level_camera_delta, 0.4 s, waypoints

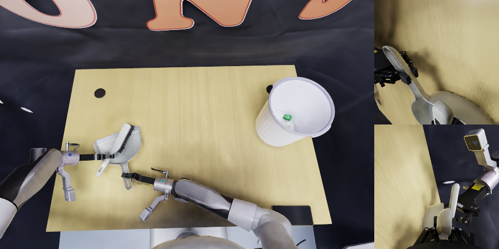R -259 919 108, -97 11 22, -7 -98 18, 12. L -333 911 190, 66 72 19, -75 65 12, 19. Camera 982, 0 94 35, 100 0 0

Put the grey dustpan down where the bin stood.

R500500501500500500488 L499506499500500500482
